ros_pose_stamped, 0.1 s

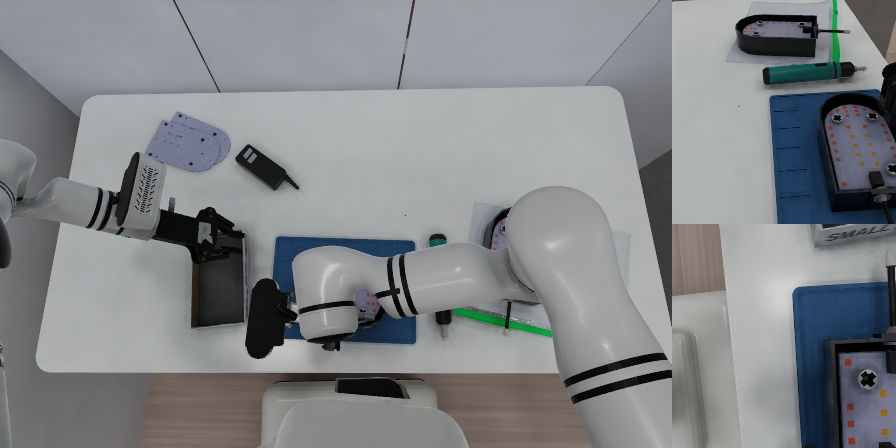R 207 26 89, 0 0 -100, 100 -5 0, 43. L 332 196 144, -3 -71 -71, -100 4 0, 21. Camera 157 -2 852, 28 4 -96, 2 -100 -3
right_pose: {position: {x: 0.2067, y: 0.0256, z: 0.0891}, orientation: {x: -0.723, y: -0.691, z: 0.000, w: 0.001}}
right_gripper: {position: 0.0432}
left_pose: {position: {x: 0.3325, y: 0.1961, z: 0.1439}, orientation: {x: 0.640, y: -0.666, z: 0.265, w: 0.275}}
left_gripper: {position: 0.0206}

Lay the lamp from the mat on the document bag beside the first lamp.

right_pose: {position: {x: 0.2073, y: 0.0279, z: 0.0879}, orientation: {x: -0.718, y: -0.696, z: -0.002, w: -0.001}}
right_gripper: {position: 0.0440}
left_pose: {position: {x: 0.3324, y: 0.1960, z: 0.1439}, orientation: {x: 0.641, y: -0.666, z: 0.265, w: 0.275}}
left_gripper: {position: 0.0212}
